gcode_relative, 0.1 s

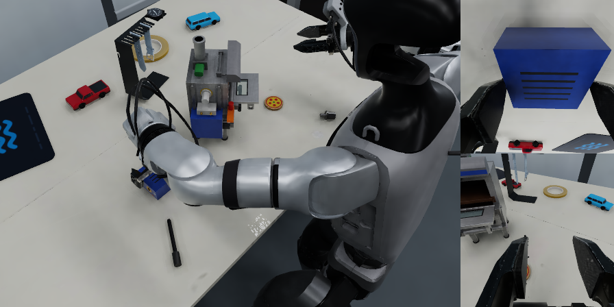R 297 -237 165, 86 41 -30, 43 -90 0, 44. L 361 183 27, 25 -1 -97, 3 100 -1, 79. Camera -78 437 711, 40 -46 -79, -75 -66 0

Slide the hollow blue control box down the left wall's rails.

T1 G91 G1 X0.0 Y0.0 Z0.0 A0.0 B0.0 C0.0 S44.9
T2 G91 G1 X0.4 Y-0.1 Z0.0 A0.0 B0.0 C0.0 S79.4
